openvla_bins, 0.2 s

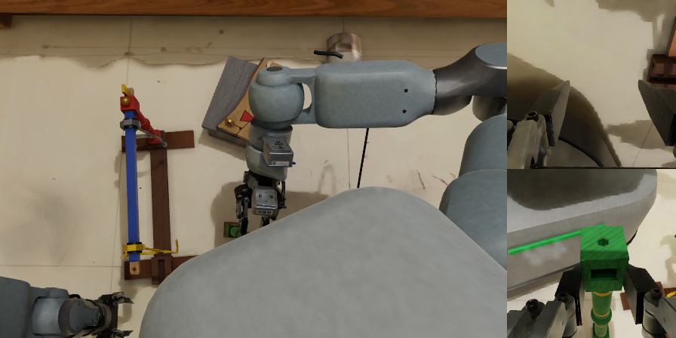R -4 139 878, -15 88 44, -98 -7 -20, 30. L -284 342 1027, 23 30 92, -7 -94 33, 58. Camera 1203, 0 -22 -98

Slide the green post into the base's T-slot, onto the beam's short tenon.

116 136 127 122 125 126 0 128 128 128 128 128 128 149
